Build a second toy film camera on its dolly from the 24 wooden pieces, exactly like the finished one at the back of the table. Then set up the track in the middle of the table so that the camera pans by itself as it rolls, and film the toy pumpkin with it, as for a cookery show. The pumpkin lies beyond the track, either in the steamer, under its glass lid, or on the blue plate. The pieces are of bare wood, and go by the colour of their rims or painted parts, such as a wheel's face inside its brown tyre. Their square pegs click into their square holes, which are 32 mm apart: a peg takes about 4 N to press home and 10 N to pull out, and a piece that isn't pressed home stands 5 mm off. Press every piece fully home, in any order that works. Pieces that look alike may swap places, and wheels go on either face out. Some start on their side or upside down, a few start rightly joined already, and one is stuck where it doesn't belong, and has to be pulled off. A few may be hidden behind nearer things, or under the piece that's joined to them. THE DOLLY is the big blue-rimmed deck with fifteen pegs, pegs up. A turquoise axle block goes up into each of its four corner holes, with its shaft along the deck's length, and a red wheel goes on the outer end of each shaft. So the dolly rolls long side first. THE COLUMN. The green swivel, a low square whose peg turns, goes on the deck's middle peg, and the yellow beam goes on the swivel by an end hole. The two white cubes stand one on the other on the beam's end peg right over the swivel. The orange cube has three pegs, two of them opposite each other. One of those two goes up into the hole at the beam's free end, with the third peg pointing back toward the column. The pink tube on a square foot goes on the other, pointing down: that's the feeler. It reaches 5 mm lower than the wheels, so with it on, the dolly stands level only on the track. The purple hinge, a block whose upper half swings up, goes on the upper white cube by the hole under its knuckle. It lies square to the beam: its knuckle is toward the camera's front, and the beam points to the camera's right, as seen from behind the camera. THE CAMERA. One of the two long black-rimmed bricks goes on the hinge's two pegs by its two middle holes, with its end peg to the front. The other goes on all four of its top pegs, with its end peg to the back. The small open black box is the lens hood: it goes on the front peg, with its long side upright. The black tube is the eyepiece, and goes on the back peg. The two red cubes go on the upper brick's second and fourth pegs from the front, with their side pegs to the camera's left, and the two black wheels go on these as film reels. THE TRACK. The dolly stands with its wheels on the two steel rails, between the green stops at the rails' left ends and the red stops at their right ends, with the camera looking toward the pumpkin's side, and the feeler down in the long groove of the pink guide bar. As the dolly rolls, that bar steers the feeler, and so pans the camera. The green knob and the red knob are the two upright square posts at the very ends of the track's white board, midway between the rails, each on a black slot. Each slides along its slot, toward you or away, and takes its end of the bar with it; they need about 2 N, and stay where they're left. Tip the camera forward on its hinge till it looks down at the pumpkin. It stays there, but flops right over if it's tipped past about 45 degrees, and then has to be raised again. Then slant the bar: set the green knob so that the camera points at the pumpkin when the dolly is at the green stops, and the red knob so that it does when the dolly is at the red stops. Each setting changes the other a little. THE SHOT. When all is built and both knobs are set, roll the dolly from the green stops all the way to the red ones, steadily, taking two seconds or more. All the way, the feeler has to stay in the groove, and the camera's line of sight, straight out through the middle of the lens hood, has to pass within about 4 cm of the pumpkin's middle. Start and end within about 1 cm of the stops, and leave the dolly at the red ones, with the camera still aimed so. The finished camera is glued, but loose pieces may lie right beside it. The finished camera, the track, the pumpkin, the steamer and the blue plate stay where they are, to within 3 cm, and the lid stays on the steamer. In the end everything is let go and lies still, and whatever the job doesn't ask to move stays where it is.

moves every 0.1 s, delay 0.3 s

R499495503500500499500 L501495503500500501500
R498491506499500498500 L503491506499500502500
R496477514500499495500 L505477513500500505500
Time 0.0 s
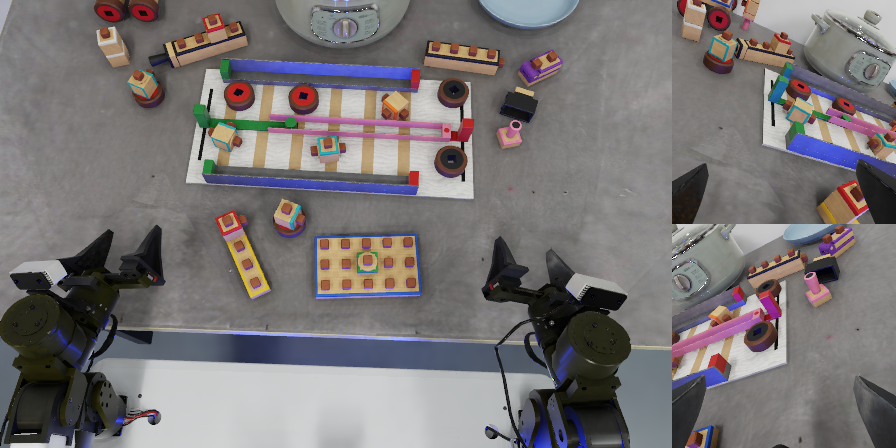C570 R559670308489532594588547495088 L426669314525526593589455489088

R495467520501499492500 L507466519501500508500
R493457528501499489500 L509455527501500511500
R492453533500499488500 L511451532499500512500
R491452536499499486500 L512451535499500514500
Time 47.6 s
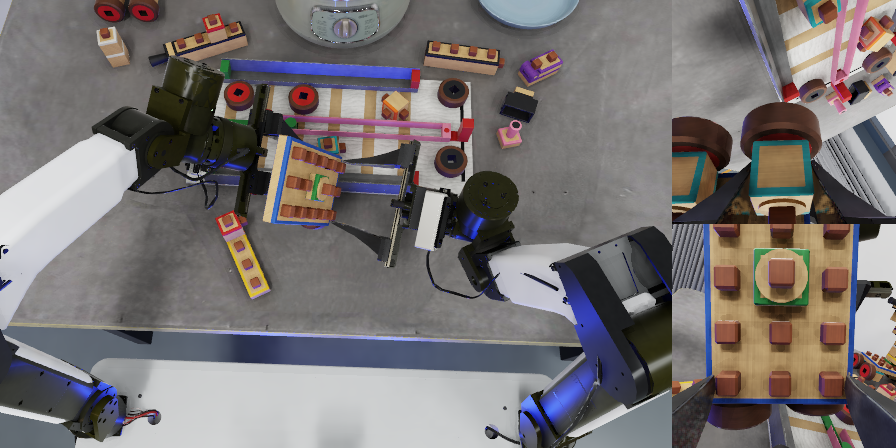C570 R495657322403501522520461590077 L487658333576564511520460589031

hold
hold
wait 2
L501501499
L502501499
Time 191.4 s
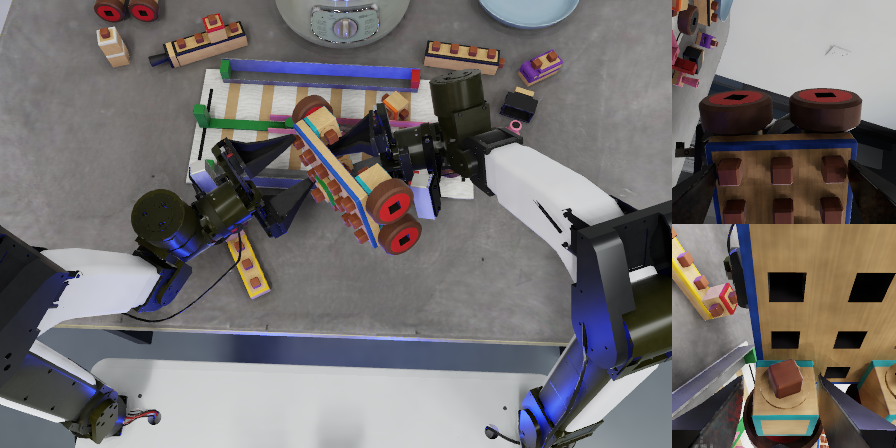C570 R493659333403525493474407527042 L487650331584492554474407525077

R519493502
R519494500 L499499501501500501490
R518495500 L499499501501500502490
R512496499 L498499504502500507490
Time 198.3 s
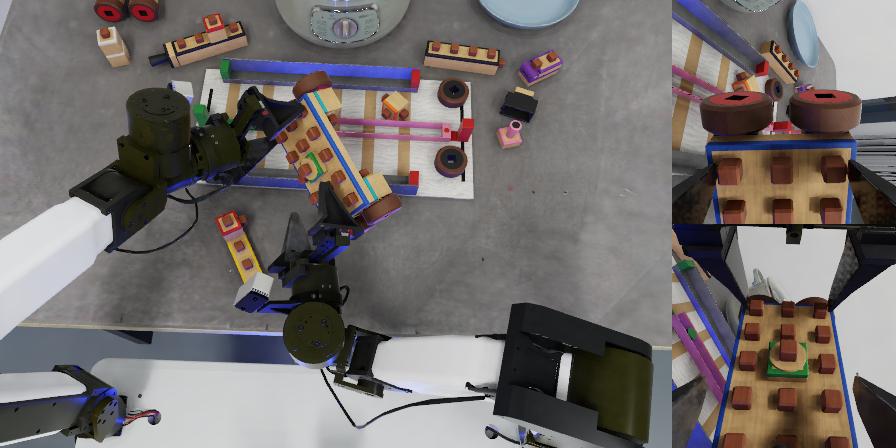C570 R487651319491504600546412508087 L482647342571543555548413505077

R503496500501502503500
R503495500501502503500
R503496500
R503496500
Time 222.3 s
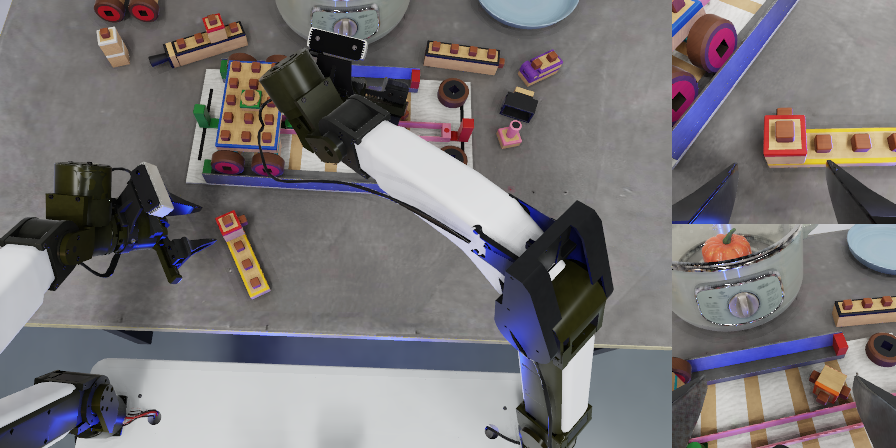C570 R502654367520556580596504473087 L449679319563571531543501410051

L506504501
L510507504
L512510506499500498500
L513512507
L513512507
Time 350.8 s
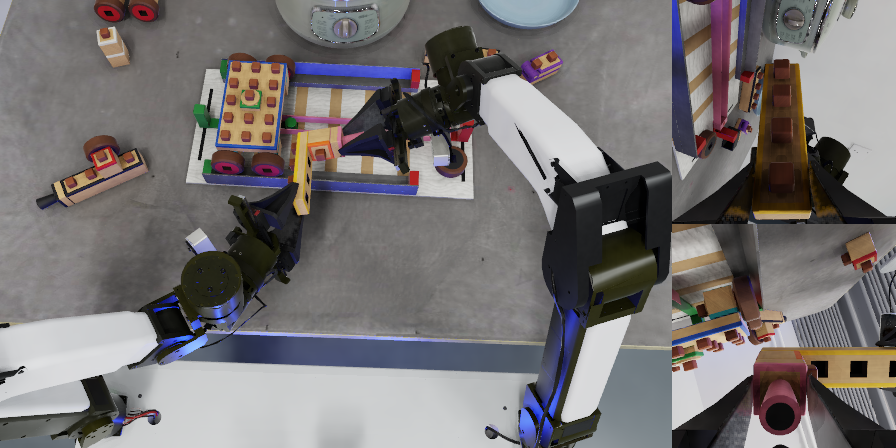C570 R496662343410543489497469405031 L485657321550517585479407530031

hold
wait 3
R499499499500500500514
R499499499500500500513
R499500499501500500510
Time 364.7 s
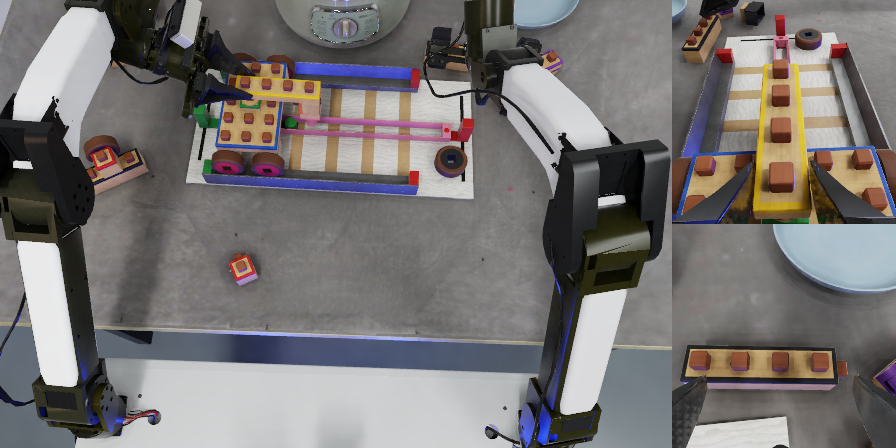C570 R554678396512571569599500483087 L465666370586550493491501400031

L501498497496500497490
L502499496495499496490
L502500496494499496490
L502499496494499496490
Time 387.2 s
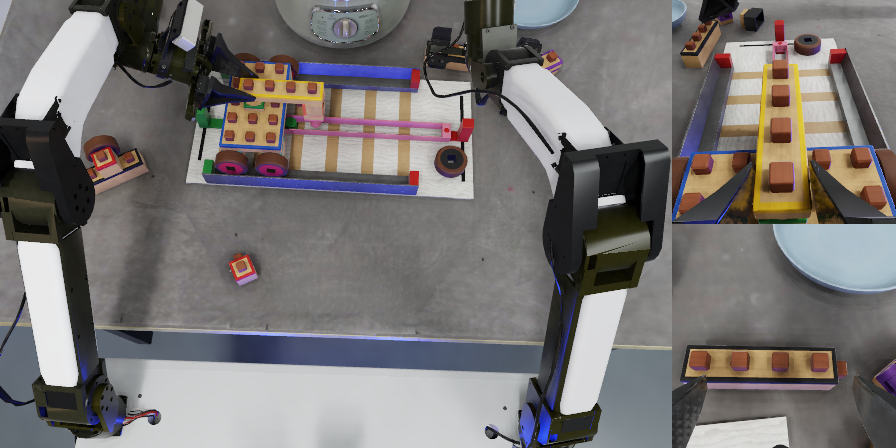C570 R554678396512571569599500483087 L466666369588547493491501400031

hold
L501503499
L501502499
hold
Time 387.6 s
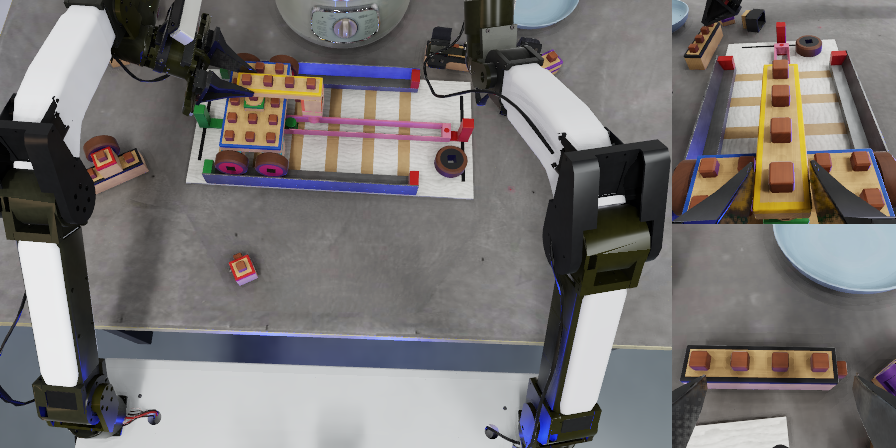C570 R554678396512571569599500483087 L466664370587549493491502400031

hold
L501501500
L502502499
L503502499
L503503499
L502502500499500499490
hold
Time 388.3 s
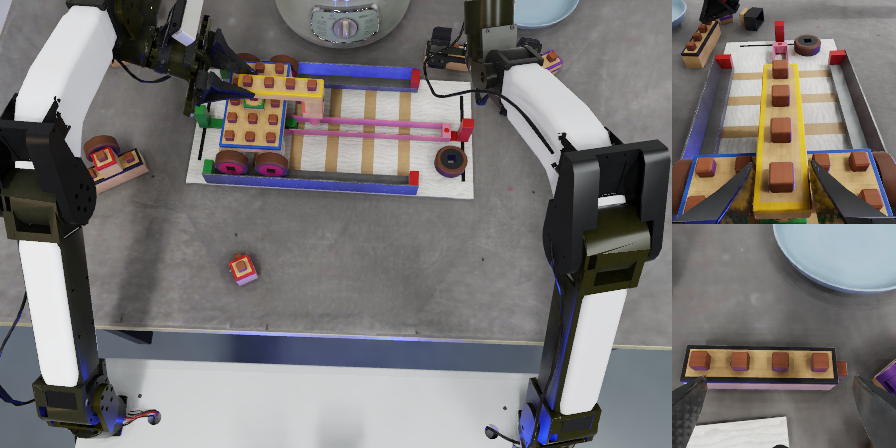C570 R554678396512571569599500483087 L466665369587549492491500400031

hold
hold
hold
hold
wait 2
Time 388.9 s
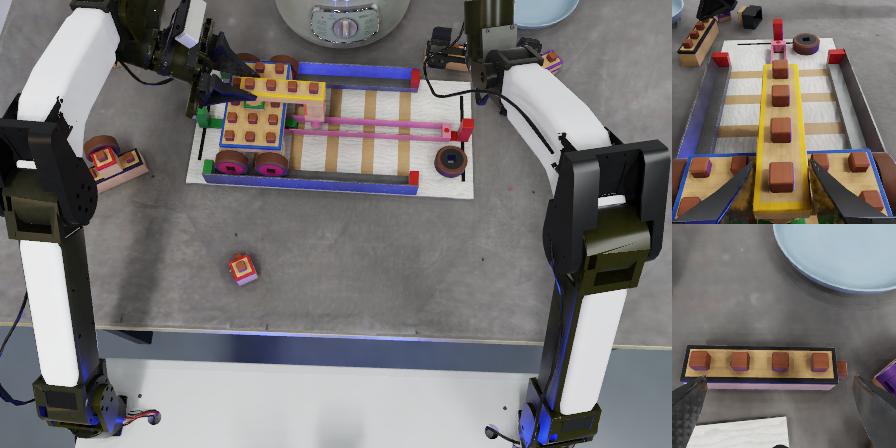C570 R554678396512571569599500483087 L467666369587549492491499400031

hold
hold
L500501500
L500502501501500500490
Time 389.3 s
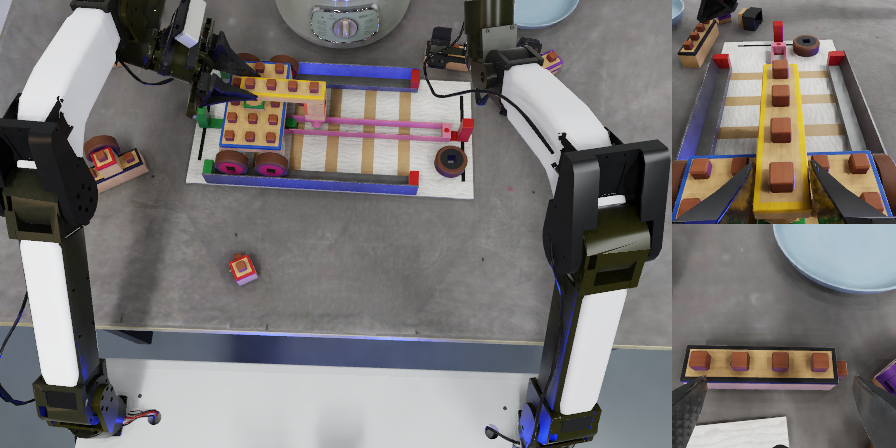C570 R554678396512571569599500483087 L467666369587548492491499400031

L499503500
L499505500
L499504499
L499503500
L500502499
hold
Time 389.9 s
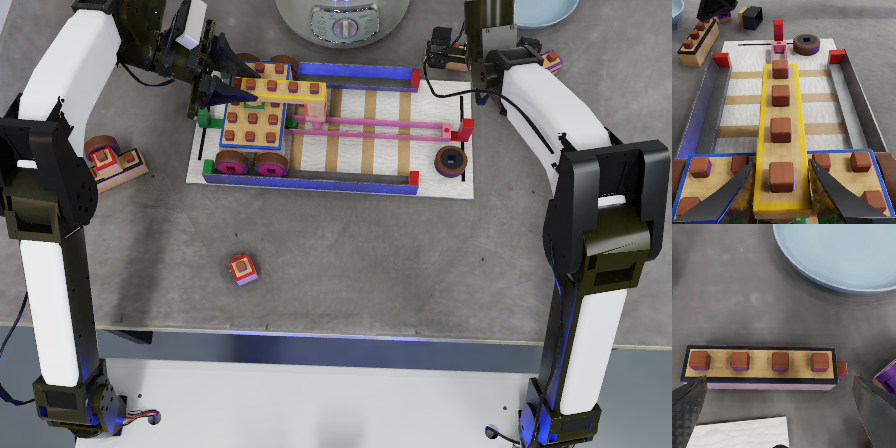C570 R554678396512571569599500483087 L467667369587548492491500400031

L500501500
L501501500
L500500501
L498500503
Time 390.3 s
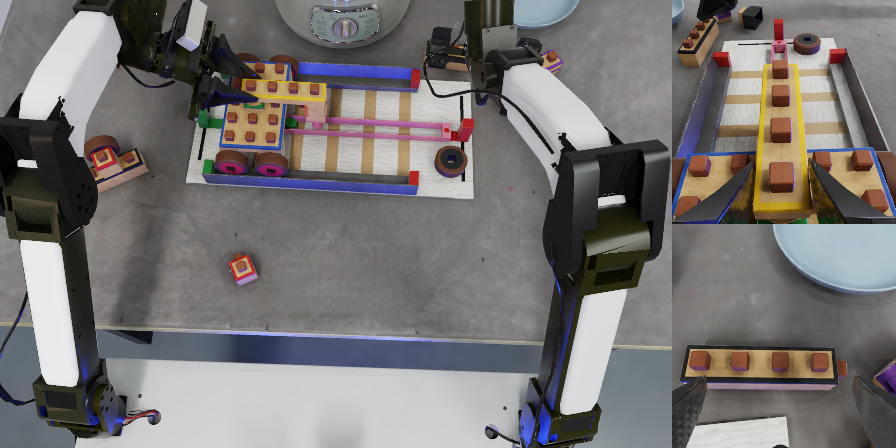C570 R554678396512571569599500483087 L467667369588548492491500400031

L497501501
L496502499
L496501497
L496501496
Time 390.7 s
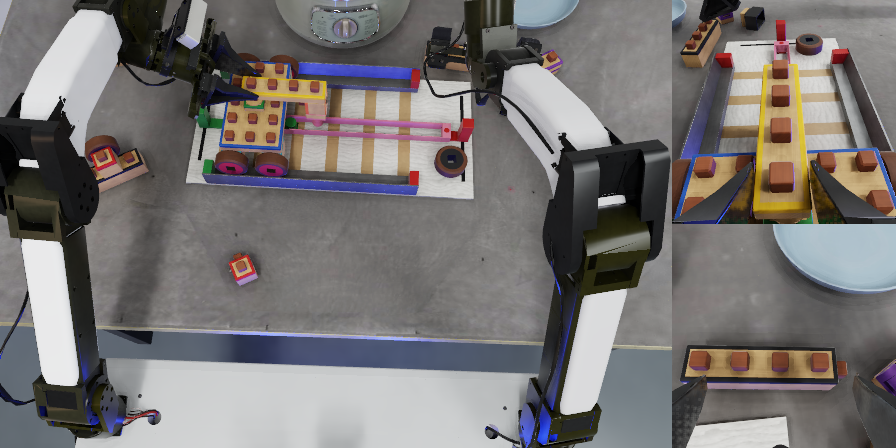C570 R554678396512571569599500483087 L467667370588548492491500400031

L499501495
L500501495
L502502497
L503502498
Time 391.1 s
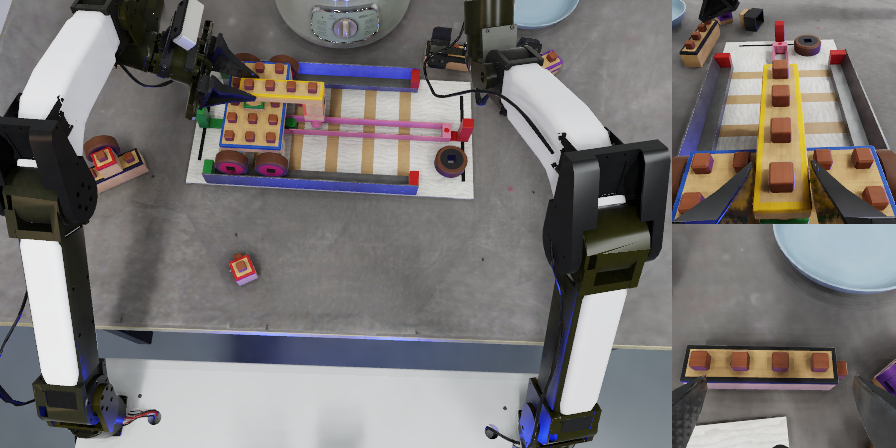C570 R554678396512571569599500483087 L466667369588547492491499400031

L504501499
L504502500
L502501502
L500501504
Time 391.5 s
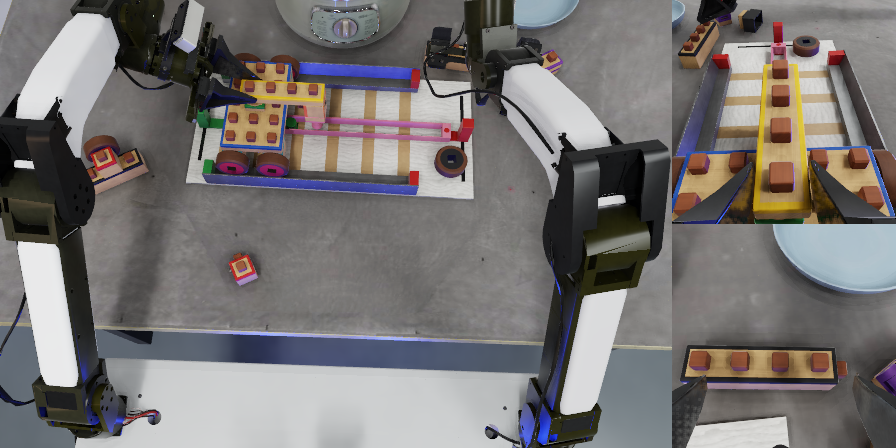C570 R554678396512571569599500483087 L467667369588546492491500400031

L498502504
L496503503
L495503501
L494503499
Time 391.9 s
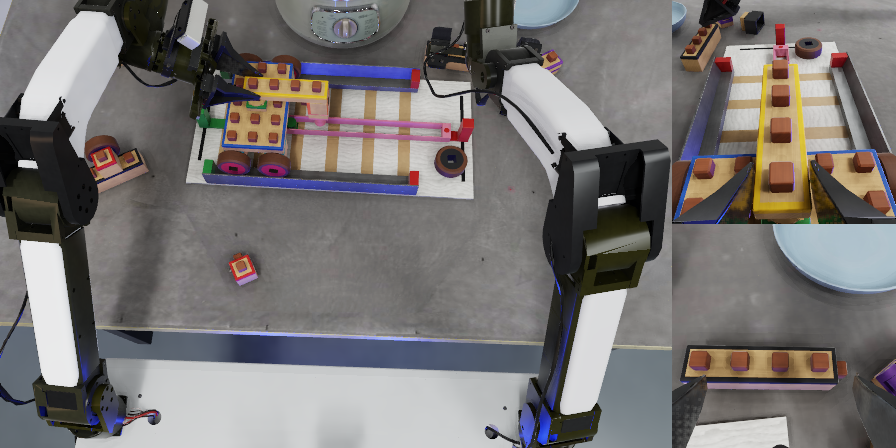C570 R554678396512571569599500483087 L468666370588547493491501400031

L494503497
L496503496
L499502496
L500502496501500503490
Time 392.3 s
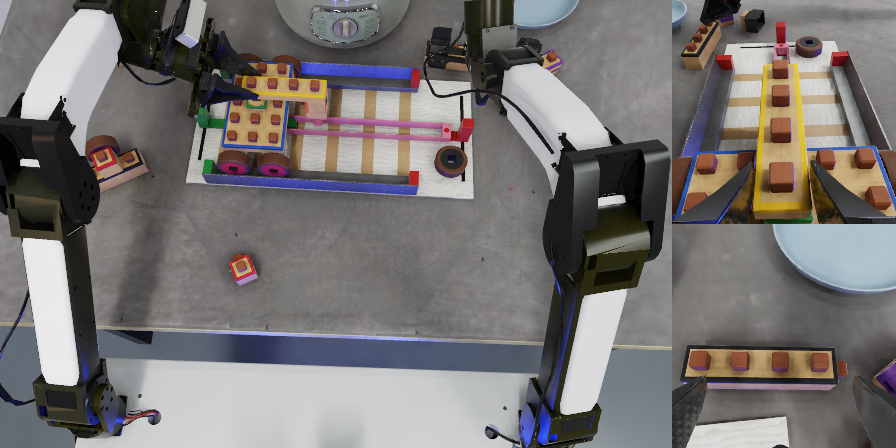C570 R554678396512571569599500483087 L467667370588547492491500400031

L500502498501500503490
L500503500500500503490
L499506500500500504490
L498508500500500504490
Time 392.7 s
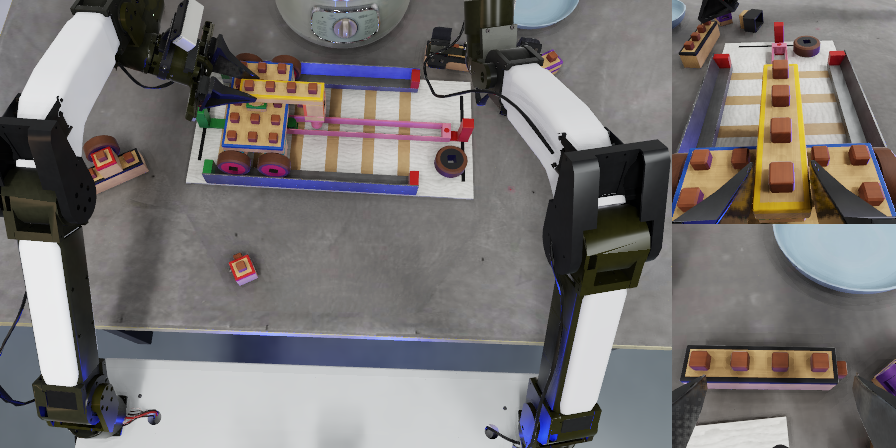C570 R554678396512571569599500483087 L467667369588546492491500400031

L498509499500500504490
L497512499499500505490
L497515499499500506490
L496516499499500507490
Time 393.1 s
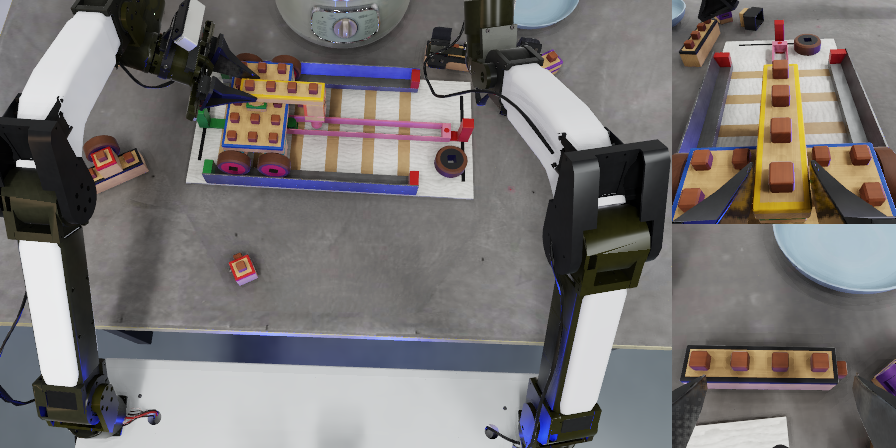C570 R554678396512571569599500483087 L467667369588547492491500400031

L495519499498500508490
L495521499498500508490
L495522499498500509490
L494525498498500510490
L493528498498500511490
L492529498497500512490
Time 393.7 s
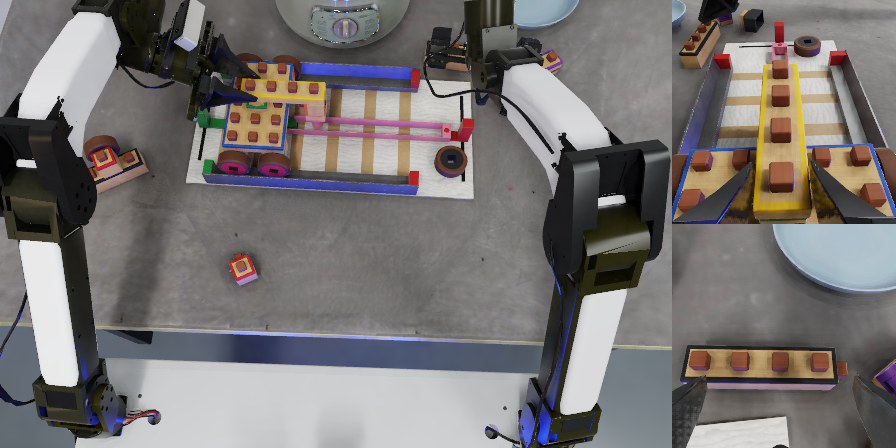C570 R554678396512571569599500483087 L467667369588546492491500400031

L491531498497500513490
L490534498497499514490
L490536498497499515490
L488539498497499516490
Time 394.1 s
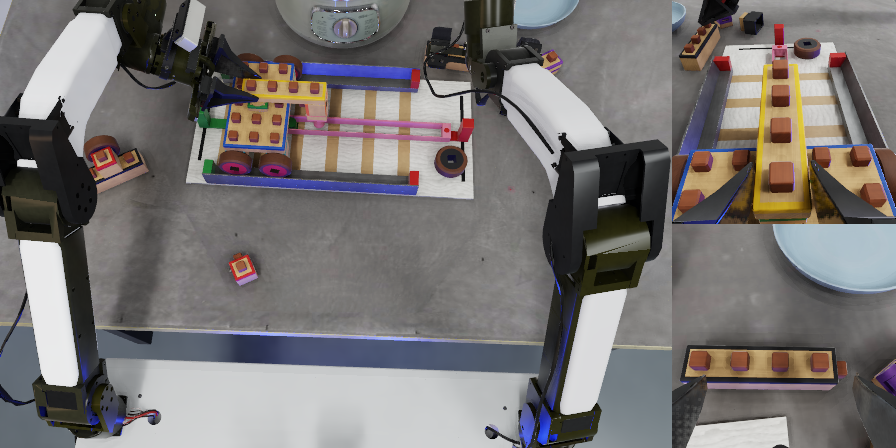C570 R554678396512571569599500483087 L467667369589546492491500400031

L500500500500500500490
L500500500
L499504500
L499504500
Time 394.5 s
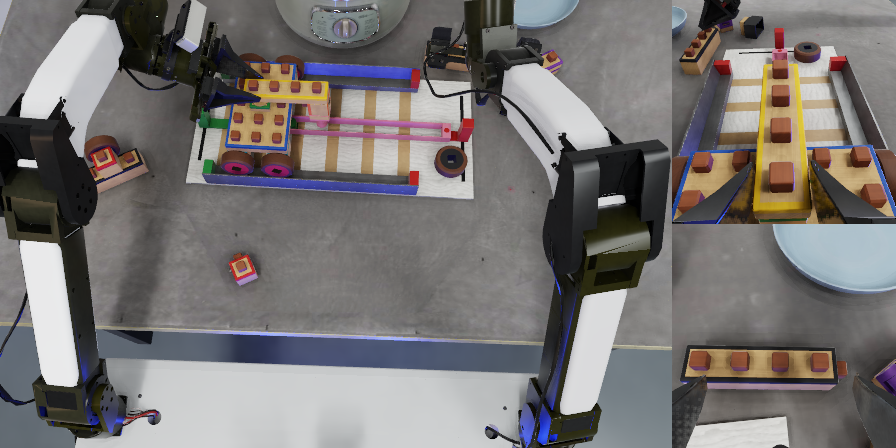C570 R554678396512571569599500483087 L468667369589544492491500400031

L499502500
L499501499
L498498499
L497495499500500504490
L496495500501500505490
L495498499501500506490
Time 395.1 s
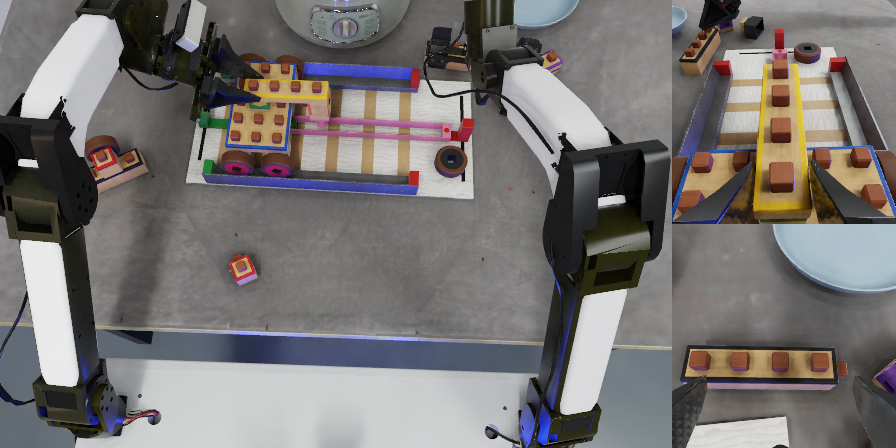C570 R554678396512571569599500483087 L468667369590544492491500400031

L496500499501500505490
L497500499501500503490
L498500500
hold
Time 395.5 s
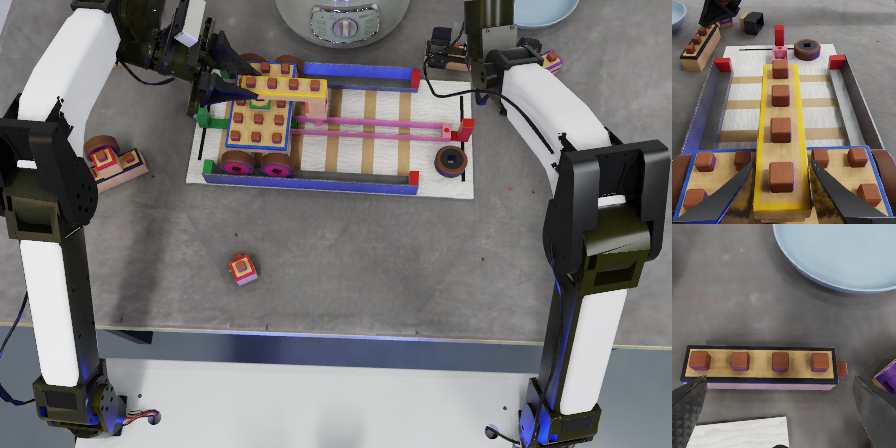C570 R554678396512571569599500483087 L467665369588547492491499400031

hold
hold
hold
hold
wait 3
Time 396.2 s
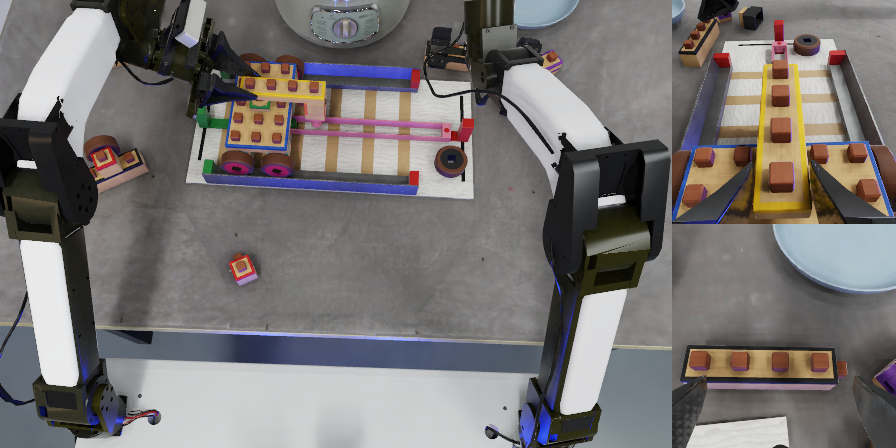C570 R554678396512571569599500483087 L467666369587548492491499400031

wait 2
L502500499
L504500500
L506501500
L508501500499500501490
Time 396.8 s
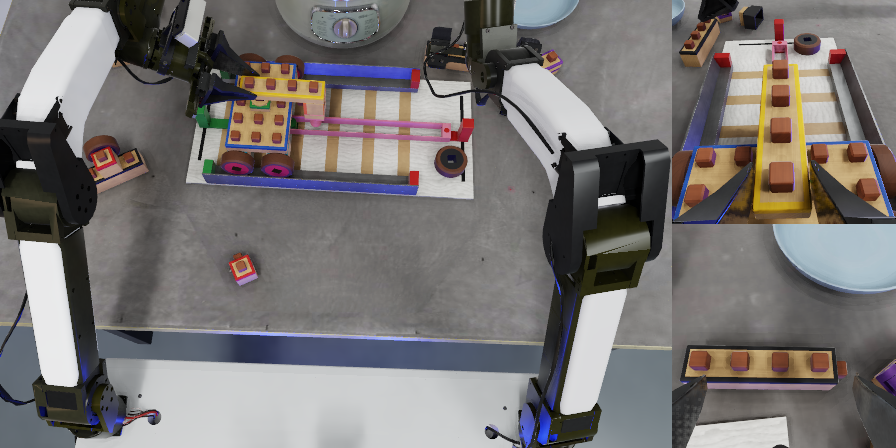C570 R554678396512571569599500483087 L467665369587549492491500400031

L508501500
L508501500
L505502501
L502503501
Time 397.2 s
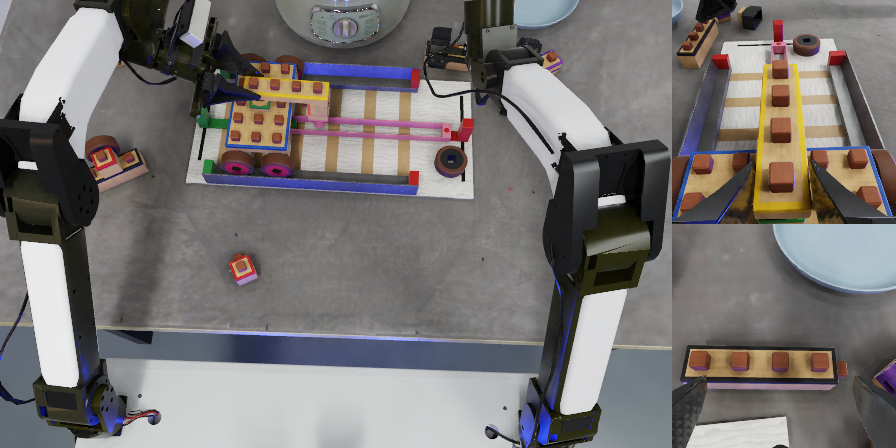C570 R554678396512571569599500483087 L469665369586550492491500400031

L501505500
L500505500
L500505501
L500505501
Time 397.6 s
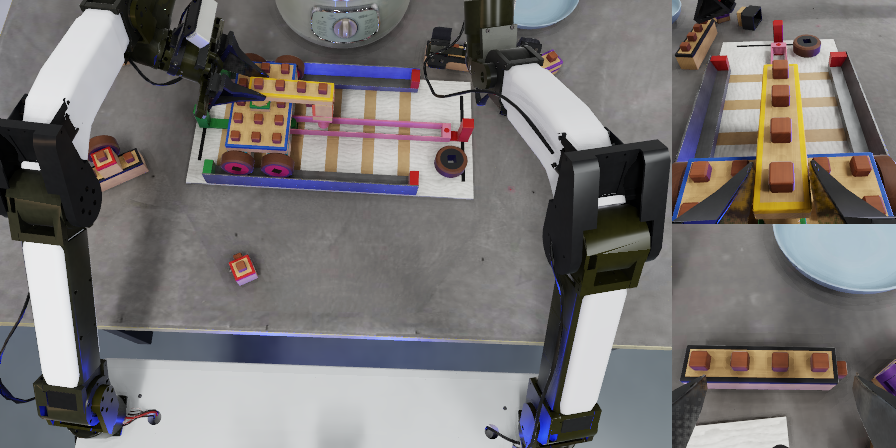C570 R554678396512571569599500483087 L470666369586550492491500400031

L499506500
L499506500499499501490
L498505500
L496505500
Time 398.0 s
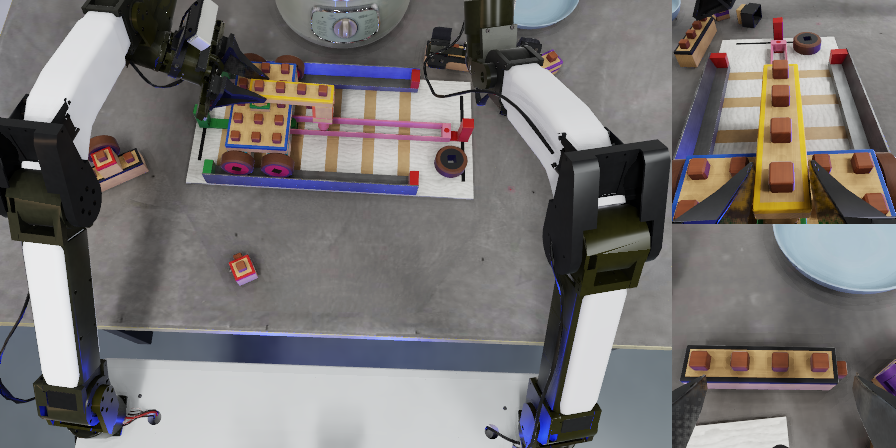C570 R554678396512571569599500483087 L470667369586550492491500400031

L494505500
L493505500
L493505500
L494505500
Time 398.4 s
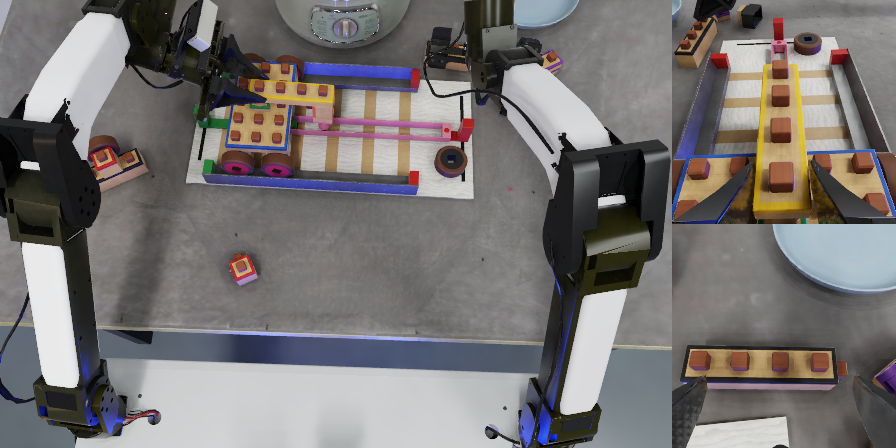C570 R554678396512571569599500483087 L470667369587549493491500400031

L494505500
L495505500
L496505501
L497505502
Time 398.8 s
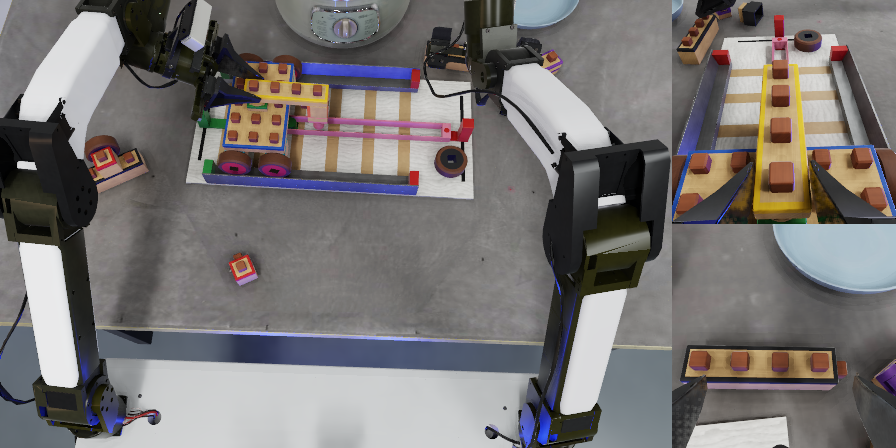C570 R554678396512571569599500483087 L468667369586550493492500400031

L498505501
L498505500
L498505499
L498505498
